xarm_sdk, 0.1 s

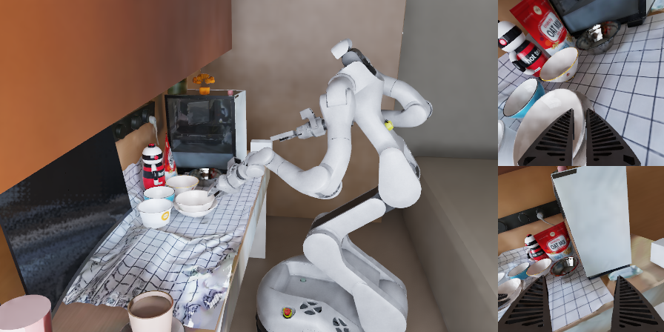R 343 -253 229, 93 3 -37, -8 -96 -28, 119. L 525 131 67, 70 -34 -63, -69 -57 -45, 22. Base. Camera -196 1767 850, 30 -89 -34, -95 -32 0
right.set_servo_cartesian([342.5, -252.7, 228.7, -142.9, -62.1, -38.8])
right.set_gripper_position(841)
left.set_servo_cartesian([525.1, 130.5, 67.1, -144.4, -39.3, -74.7])
left.set_gripper_position(153)
base.move(0.0, 0.0, 0.0)

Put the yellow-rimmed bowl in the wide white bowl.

left.set_servo_cartesian([525.0, 130.0, 73.8, -144.4, -39.2, -74.4])
left.set_gripper_position(172)
base.move(0.0, 0.1, 0.0)
